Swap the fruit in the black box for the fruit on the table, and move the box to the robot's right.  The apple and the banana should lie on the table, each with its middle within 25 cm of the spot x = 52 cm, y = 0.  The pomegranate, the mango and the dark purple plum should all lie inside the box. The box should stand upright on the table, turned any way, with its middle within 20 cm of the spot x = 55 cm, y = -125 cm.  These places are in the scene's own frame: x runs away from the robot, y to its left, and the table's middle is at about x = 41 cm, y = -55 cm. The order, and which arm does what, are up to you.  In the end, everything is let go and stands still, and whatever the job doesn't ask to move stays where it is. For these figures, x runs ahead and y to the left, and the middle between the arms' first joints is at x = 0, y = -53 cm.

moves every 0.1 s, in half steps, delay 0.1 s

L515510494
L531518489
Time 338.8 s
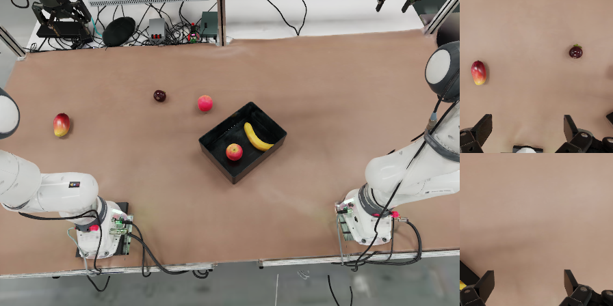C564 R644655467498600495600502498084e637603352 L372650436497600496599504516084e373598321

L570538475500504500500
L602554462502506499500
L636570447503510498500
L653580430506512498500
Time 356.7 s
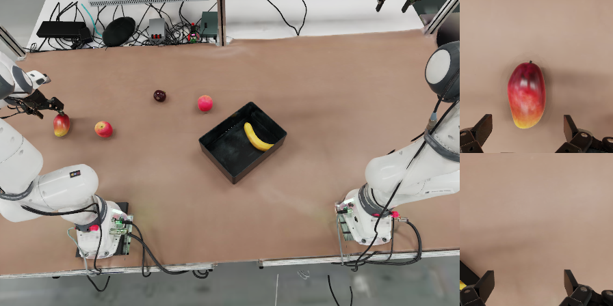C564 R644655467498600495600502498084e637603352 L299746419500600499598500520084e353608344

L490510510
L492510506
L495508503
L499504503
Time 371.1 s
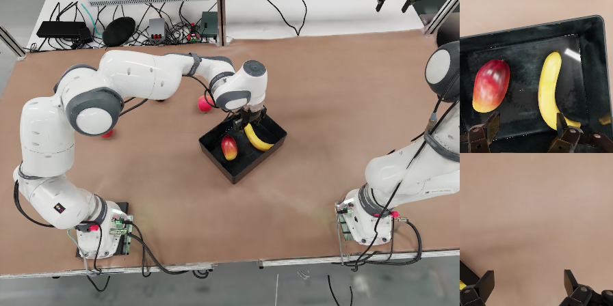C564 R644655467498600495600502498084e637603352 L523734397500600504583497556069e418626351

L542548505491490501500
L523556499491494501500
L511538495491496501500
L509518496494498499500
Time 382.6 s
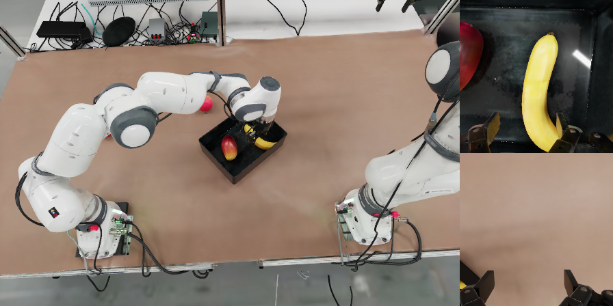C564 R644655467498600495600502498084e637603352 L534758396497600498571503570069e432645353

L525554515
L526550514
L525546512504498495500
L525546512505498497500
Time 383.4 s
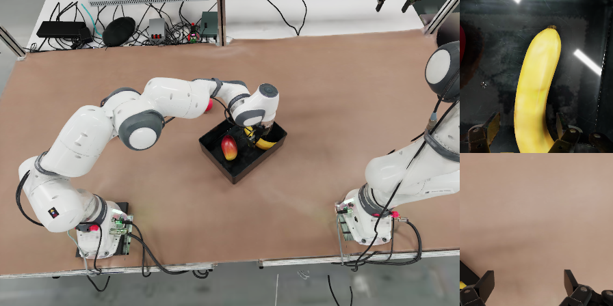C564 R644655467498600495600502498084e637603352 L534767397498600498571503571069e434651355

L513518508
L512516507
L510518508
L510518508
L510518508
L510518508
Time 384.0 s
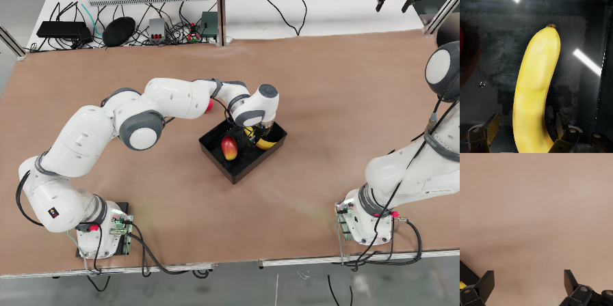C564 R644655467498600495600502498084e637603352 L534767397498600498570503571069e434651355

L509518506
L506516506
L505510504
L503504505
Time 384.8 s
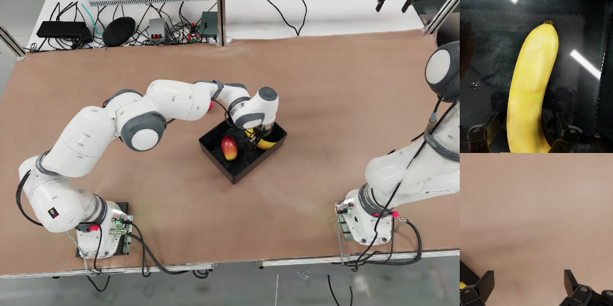C564 R644655467498600495600502498084e637603352 L535769397499600500570501571069e435652355

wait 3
L493500500
L487496502
L481494503
L476492504
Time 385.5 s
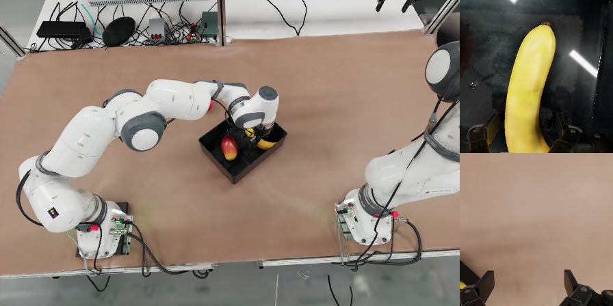C564 R644655467498600495600502498084e637603352 L535769398499600500570500572069e435652355

L478492503
L478492500
L482492498497502499460
L481490496497502499460
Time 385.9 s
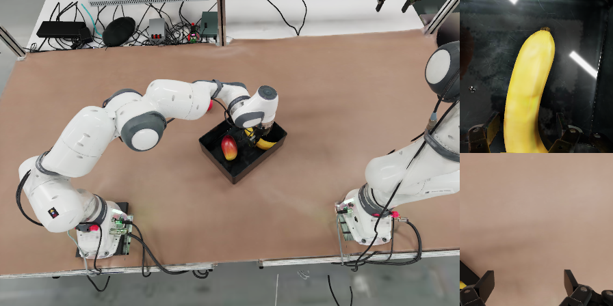C564 R644655467498600495600502498084e637603352 L535769399499600500570500572068e435652355

L482490495497502499460
L482490495497502499460
L483494492497502499463
L484498491497502499471
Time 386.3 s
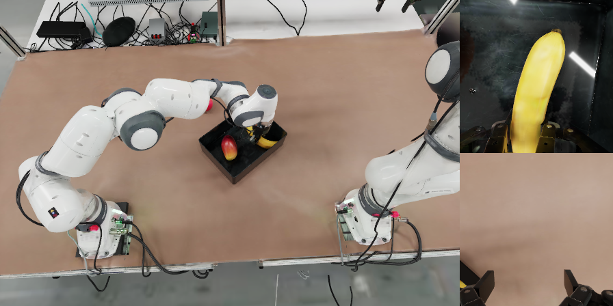C564 R644655467498600495600502498084e637603352 L534768400499600501569500572029e434652355

L492496491497502499471
L497496492497502499471
L501496494
L506498498
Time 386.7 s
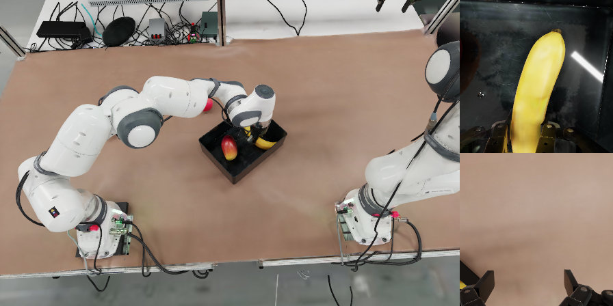C564 R644655467498600495600502498084e637603352 L532768399499600500570501571029e433650355

L507498500
L506500501
L502482499
L499464498
L496424498
L491390494
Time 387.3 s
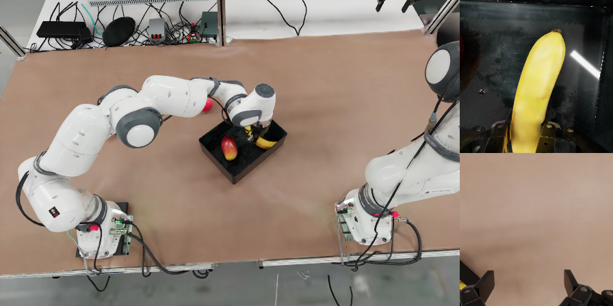C564 R644655467498600495600502498084e637603352 L533766399500600500570500571029e432648355

L471364496
L453354498498502504490
L411372507498504504490
L378398515498504504490
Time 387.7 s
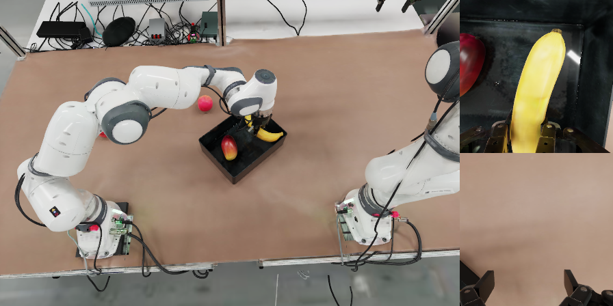C564 R644655467498600495600502498084e637603352 L531747400501600501571499571029e427638353

L339436519498506504490
L315464519496506505490
L307486517497506502490
L305496516497506499490
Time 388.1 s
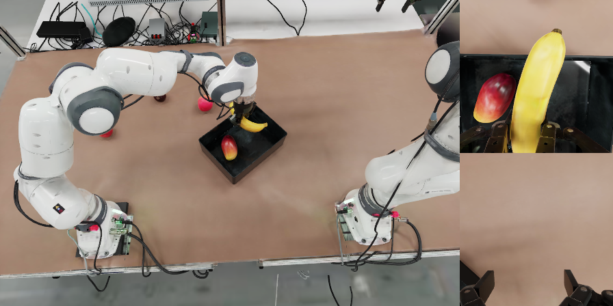C564 R644655467498600495600502498084e637603352 L510736405499600500574501568029e414623351

L309500514499508498490
L313498513501508497490
L316494514501508497490
L320490516501508497490
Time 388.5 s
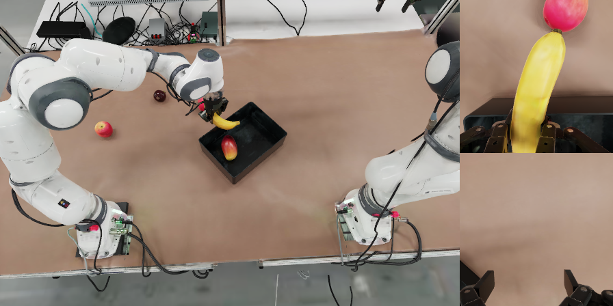C564 R644655467498600495600502498084e637603352 L481738409498600499577502564029e400612346

L320488520502508499490
L324488525503508498490
L325488527503508498490
L326488528502510496490
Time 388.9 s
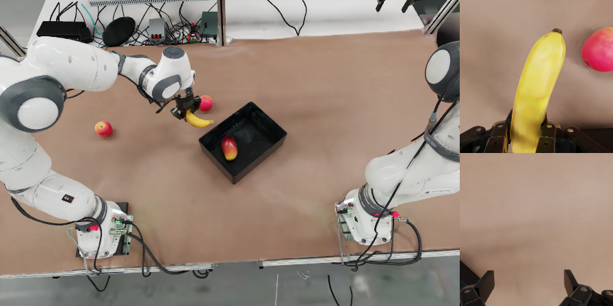C564 R644655467498600495600502498084e637603352 L453738413498600498580503560029e390605340

L327488530502508496490
L331486532502508496490
L332492534505508497490
L335498534505508497490
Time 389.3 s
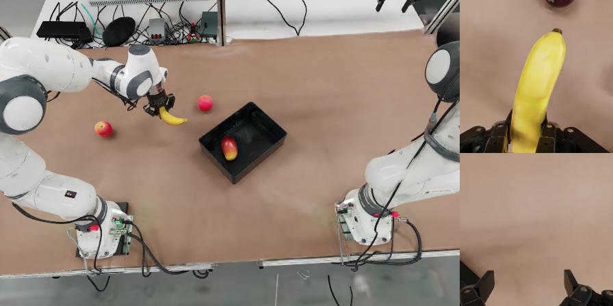C564 R644655467498600495600502498084e637603352 L424739417498600498583503555029e382602334

L342520534505506497490
L349540534502506496490
L388568535
L421594537502504496490
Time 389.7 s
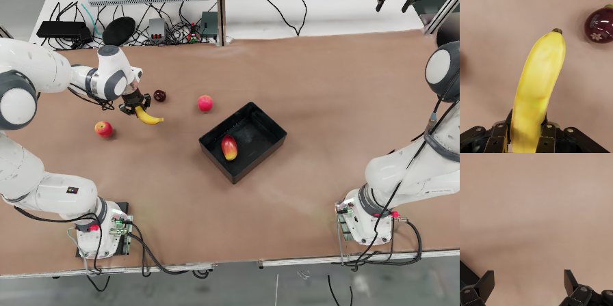C564 R644655467498600495600502498084e637603352 L398743420498600499585502552029e377601334

L467606537
L495610535
L507596532
L508578533
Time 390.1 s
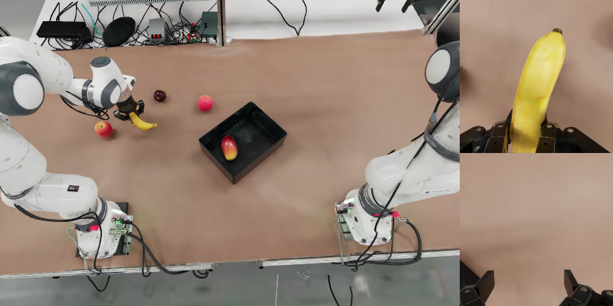C564 R644655467498600495600502498084e637603352 L390756420500600499586500551029e376605343

L504556534
L502542532
L500532529
L498528526
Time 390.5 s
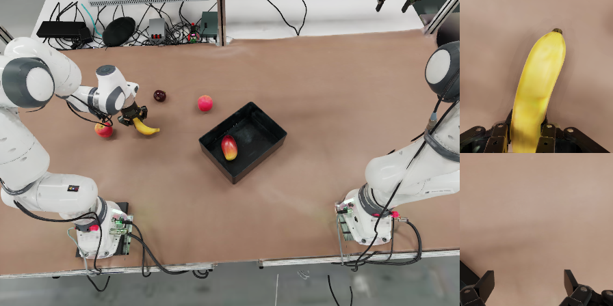C564 R644655467498600495600502498084e637603352 L391765420501600499586500551029e376608350

L499520527
L497516528
L497512528
L497510528
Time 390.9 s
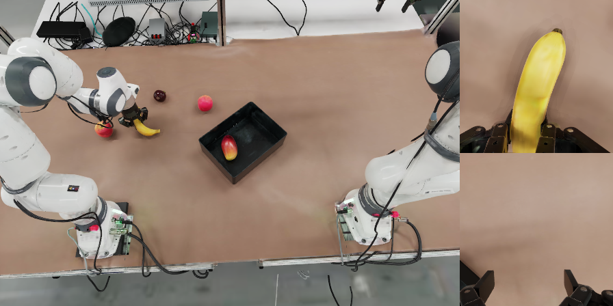C564 R644655467498600495600502498084e637603352 L391767420501600499586500551029e376609352

L497510528
L499510527
L501510526
L503508519
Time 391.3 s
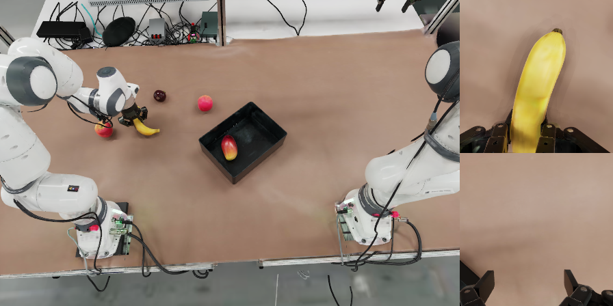C564 R644655467498600495600502498084e637603352 L390767421500600499586500551029e376610352

L506506513
L503502505
hold
L499496498
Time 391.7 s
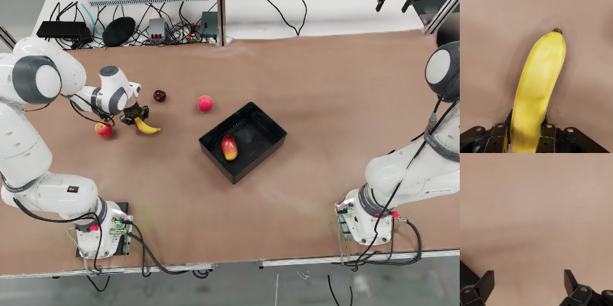C564 R644655467498600495600502498084e637603352 L391768423500600500587500550029e377611355

L498494497
L498494497
L499494496
L499494496
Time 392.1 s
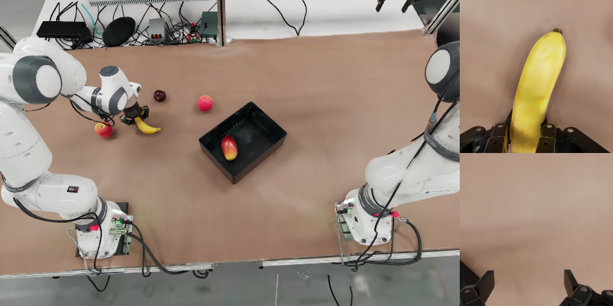C564 R644655467498600495600502498084e637603352 L391768424500600500586500551029e377611355

L499494496
L499494496
L499494496
L499494496
L499494496
L499494496
L499496496
L499496496
L498498494
L499500496
L499500496
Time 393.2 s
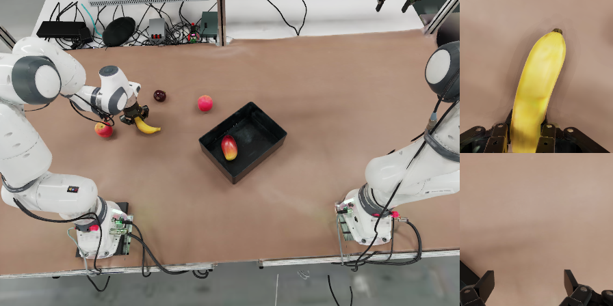C564 R644655467498600495600502498084e637603352 L391768423500600500586500551029e377611354

hold
hold
hold
hold
L500500500498500501527
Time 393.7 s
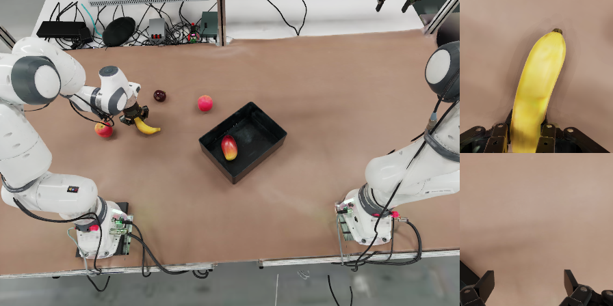C564 R644655467498600495600502498084e637603352 L391768423500600500586500551029e377611354

L500500500498500501527
L501500502500500500527
L501500504500500500519
L501500504500500500507
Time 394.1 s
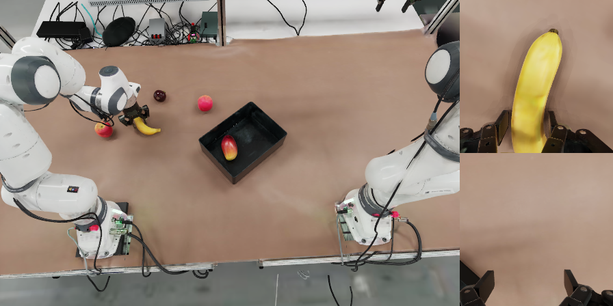C564 R644655467498600495600502498084e637603352 L391768423500600499586501551053e377611354

hold
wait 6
L501484497
L500466493
L512434518500502500500
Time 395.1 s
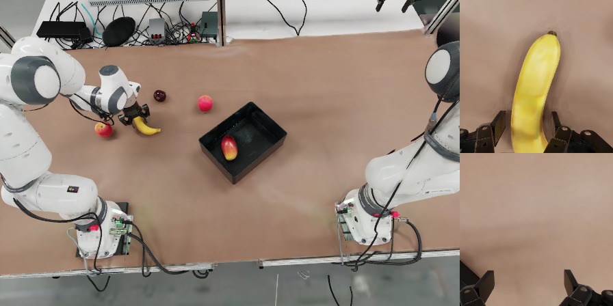C564 R644655467498600495600502498084e637603352 L391767423499600499586501551056e377610353

L524408542500506500500
L548396586502510499519
L566398619502514499519
L580416644501516497527
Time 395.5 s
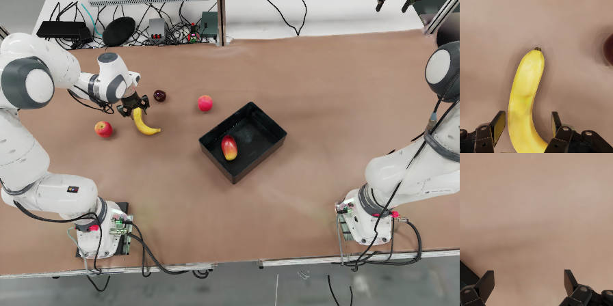C564 R644655467498600495600502498084e637603352 L393755430498600499587502549063e377608349

L587436656499518498515
L580462654498518497510
L575486650496516498500
L559522622496514498500
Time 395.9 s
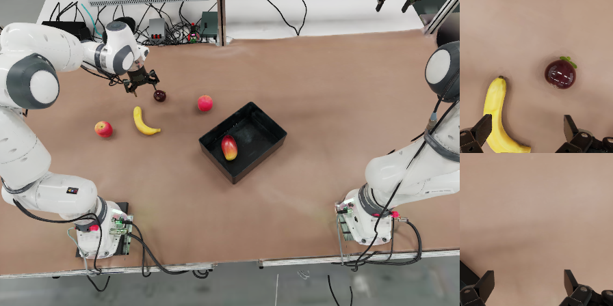C564 R644655467498600495600502498084e637603352 L405739450499600501590501544085e379610352

L545548595496510498500
L529568560498508497500
L518576534498506497500
L511560519499506498500
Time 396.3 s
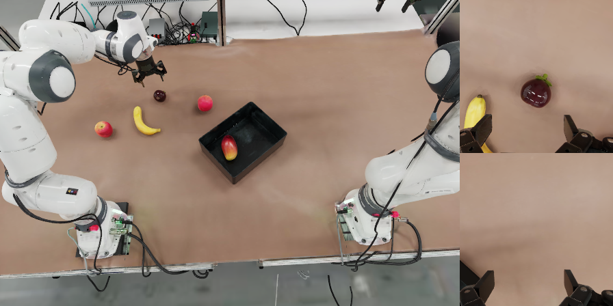C564 R644655467498600495600502498084e637603352 L410741462499600499591502542085e382617361

L510542518501506497500
L510526518503506498500
L510520518503506498500
L510520518503506498500
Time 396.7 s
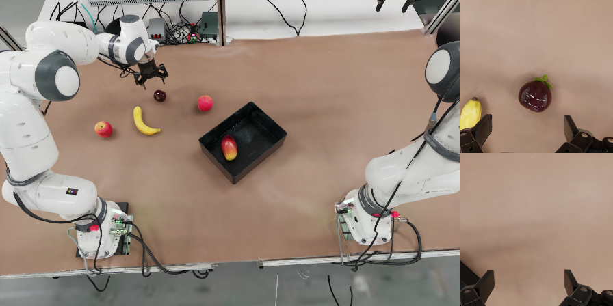C564 R644655467498600495600502498084e637603352 L410745462498600498591502541085e382619364

L510520515503506498500
L509520513
L507518510
L504512507
